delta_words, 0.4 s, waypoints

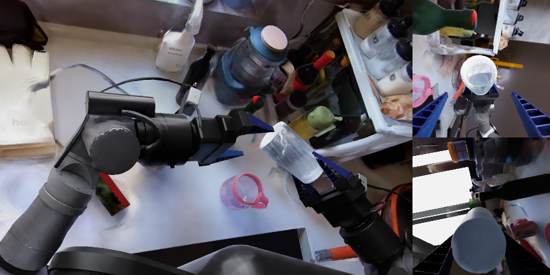R 406 463 178, -59 7 81, -8 98 -15, 66. L 275 451 204, 97 13 22, 10 -99 14, 103. Camera 709, 33 86 38, 93 -36 0

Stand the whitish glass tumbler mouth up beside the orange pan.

R up 2 away 2 tipaway 0 close 41 L right 63 down 11 away 16 tipnear 1 cw 2 tipright 2
